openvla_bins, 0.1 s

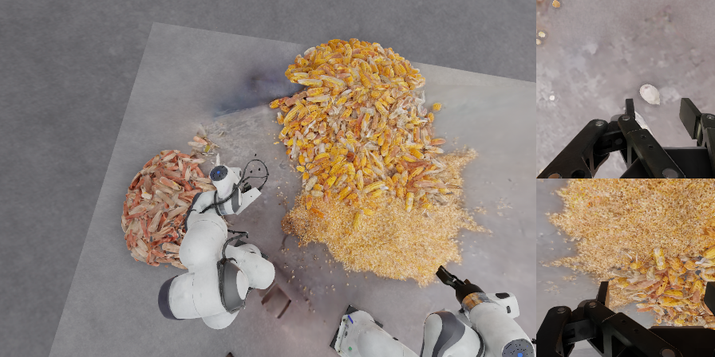R 642 335 941, 22 -19 96, -87 -48 10, 88. L -119 102 1289, 18 35 92, -74 67 -11, 47. Camera 1374, 0 -21 -98

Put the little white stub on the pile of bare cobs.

128 128 128 128 128 128 254 127 128 128 128 127 129 136
